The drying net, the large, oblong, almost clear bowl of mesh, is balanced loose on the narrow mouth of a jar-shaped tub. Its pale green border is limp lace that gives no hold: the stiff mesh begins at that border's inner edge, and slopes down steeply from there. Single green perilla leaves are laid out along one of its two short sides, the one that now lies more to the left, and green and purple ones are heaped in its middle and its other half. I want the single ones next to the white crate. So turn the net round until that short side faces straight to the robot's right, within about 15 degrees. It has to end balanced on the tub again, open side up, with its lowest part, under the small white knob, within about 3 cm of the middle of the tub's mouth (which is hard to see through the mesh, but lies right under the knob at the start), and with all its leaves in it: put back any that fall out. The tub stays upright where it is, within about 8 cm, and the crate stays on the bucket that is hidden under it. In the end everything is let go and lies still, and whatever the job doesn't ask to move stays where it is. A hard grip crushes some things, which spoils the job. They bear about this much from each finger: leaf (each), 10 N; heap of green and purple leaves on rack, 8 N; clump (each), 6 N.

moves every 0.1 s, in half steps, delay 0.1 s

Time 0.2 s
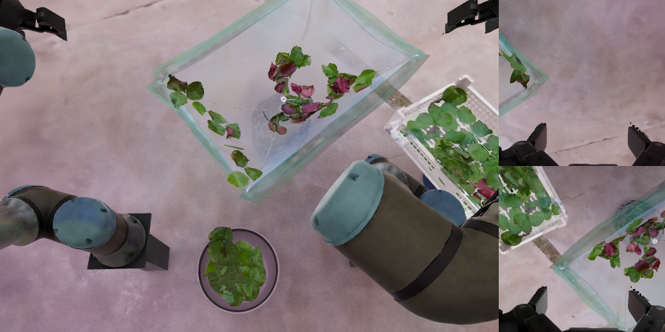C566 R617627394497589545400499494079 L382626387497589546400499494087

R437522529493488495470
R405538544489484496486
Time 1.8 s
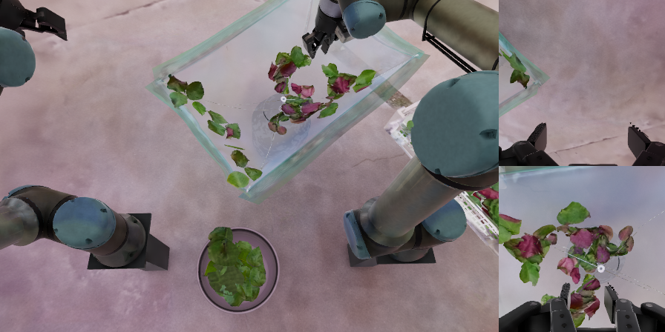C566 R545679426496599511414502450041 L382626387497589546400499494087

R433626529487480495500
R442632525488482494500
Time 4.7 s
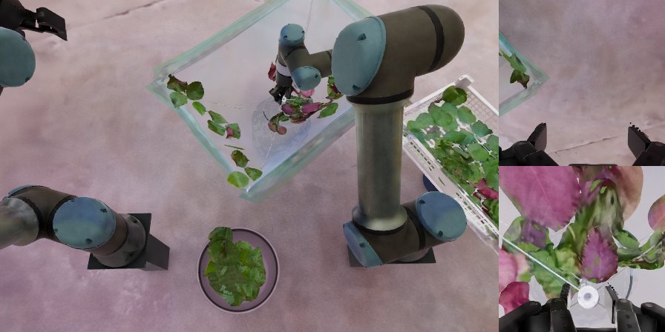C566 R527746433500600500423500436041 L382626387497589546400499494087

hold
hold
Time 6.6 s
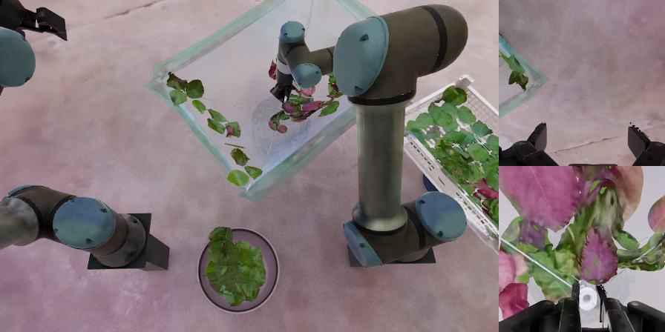C566 R528743433500600499423500436020 L382626387497589546400499494087

R498488502
hold
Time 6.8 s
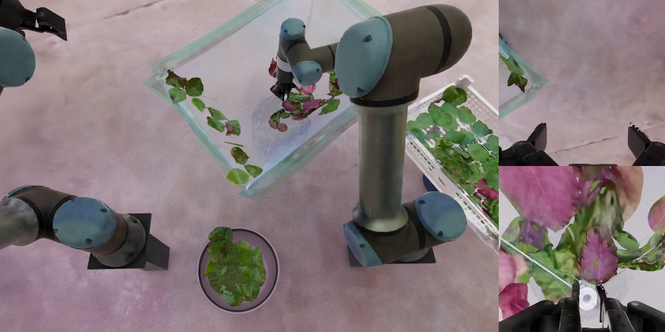C566 R528741433500600499423500436020 L382626387497589546400499494087

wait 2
R500500500500496500490
R500500500500492500490
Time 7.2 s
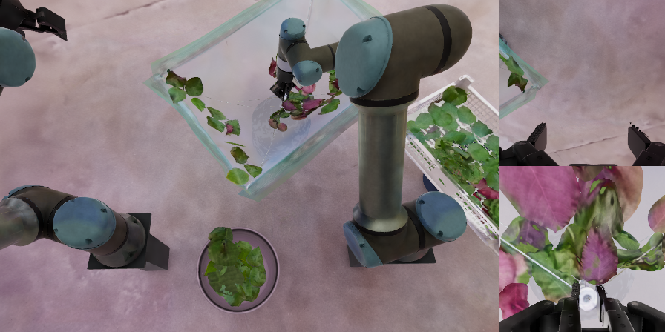C566 R527741433500600500423500436020 L382626387497589546400499494087

R500500500500482500490
R500500500500476500490
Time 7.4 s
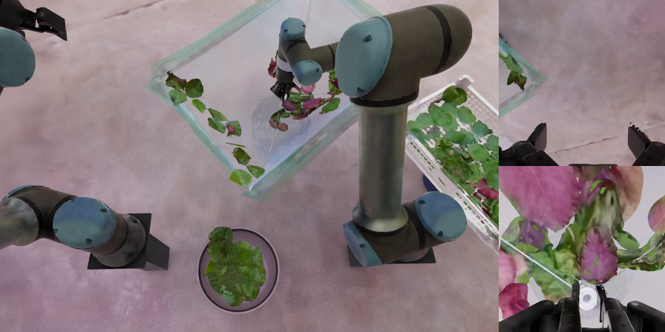C566 R527741433500600500425500434020 L382626387497589546400499494087

R500500500500462500490
R500500500500456500490
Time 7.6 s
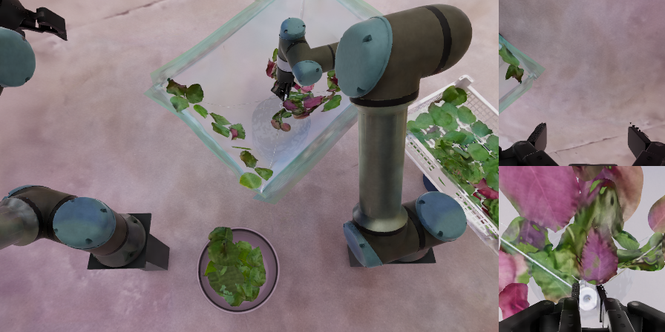C566 R527741433500600499431500427020 L382626387497589546400499494087

R500500500500442500490
R500500500500436500490
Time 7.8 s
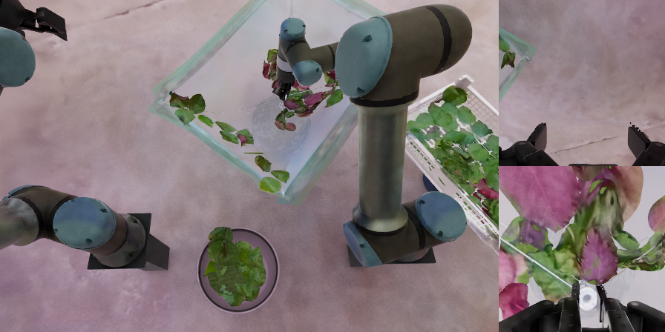C566 R527741433500600499443500418020 L382626387497589546400499494087

R500500500500428500490
R500500500500430500490
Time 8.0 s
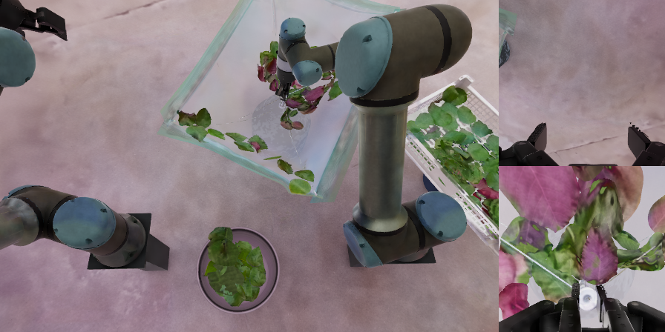C566 R527741433500600499462500407020 L382626387497589546400499494087

R500500500500428502490
R500500500500430502490
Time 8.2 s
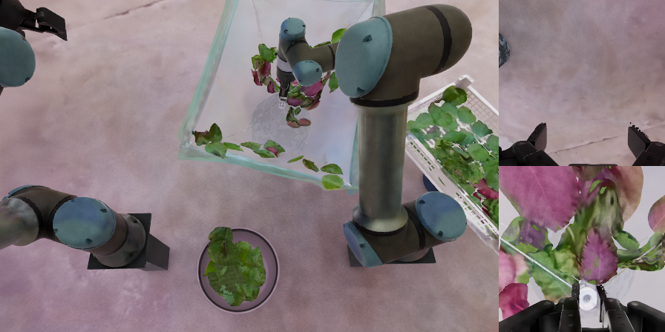C566 R527741433500600499484500401020 L382626387497589546400499494087

R500500500500430500490
R500498502502430500490
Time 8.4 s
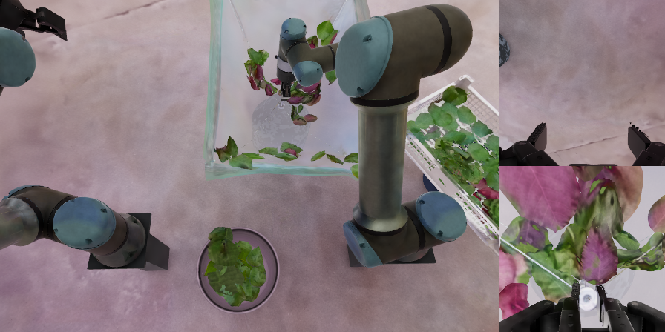C566 R527741433500600499507499400020 L382626387497589546400499494087

R500498502502428500490
R500498500500428500490
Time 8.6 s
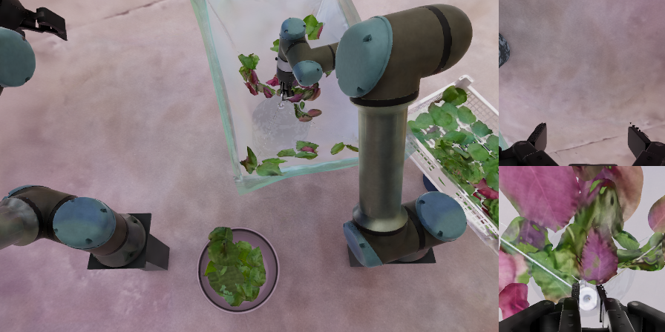C566 R527741433500600500529500404020 L382626387497589546400499494087

R500498500500430500490
R500498500500430500490
